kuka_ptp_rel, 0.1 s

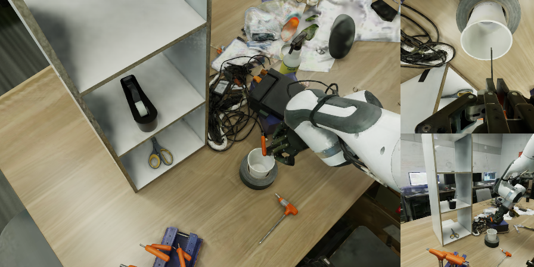R joints -13 19 -11 -129 62 144 -128, 541 -165 212, 36 34 -87, -78 62 -7, 10. Camera 361 236 1115, 35 -28 -89, -63 -78 -1

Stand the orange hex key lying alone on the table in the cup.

PTP_REL {A1 -0.08, A2 0.05, A3 0.04, A4 0.03, A5 -0.18, A6 -0.03, A7 0.06}
GRIP(0.0)
